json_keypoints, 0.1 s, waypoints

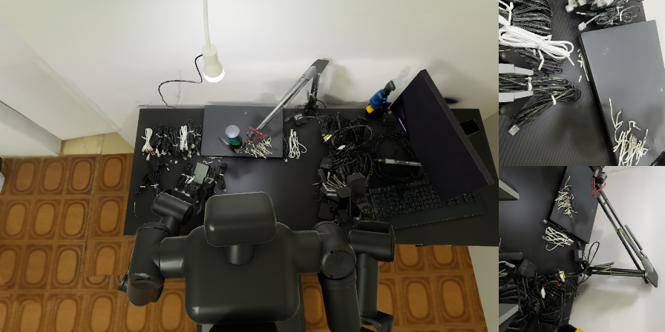R 256 -335 257, 79 20 -58, 26 -97 1, 107. L 318 141 57, 52 -24 -82, -41 -91 0, 20. Camera -32 -32 1389, 29 0 -96, -4 -100 -1
{"right": {"points": [161.1, -359.2, 327.3, 239.3, -274.1, 256.2, 271.7, -396.5, 258.0]}, "left": {"points": [256.2, 169.0, 155.3, 310.2, 122.6, 56.7, 326.4, 158.7, 56.5]}}

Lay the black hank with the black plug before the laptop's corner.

{"left": {"points": [250.8, 172.6, 173.1, 309.2, 135.4, 74.6, 317.4, 153.7, 74.6]}}
